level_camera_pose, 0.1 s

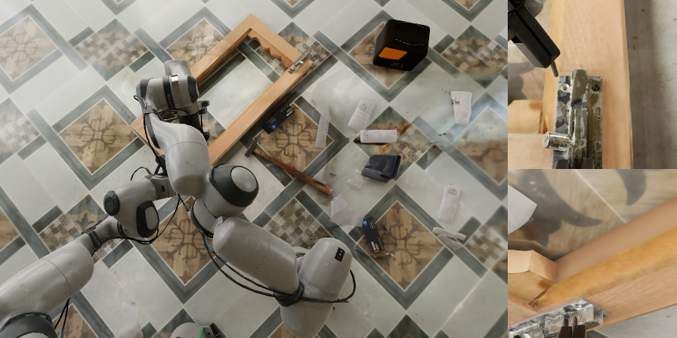R -231 1005 274, 8 71 -70, 99 0 12, 5. L -268 1022 197, 39 83 41, 73 0 -69, 12. Camera 1075, 0 98 21, 100 0 0
R442751319508571430599500512005 L433756299539583541573500431012

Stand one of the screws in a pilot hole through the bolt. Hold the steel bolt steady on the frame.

R442752318508571430599500511000 L433756299539582541573500431000
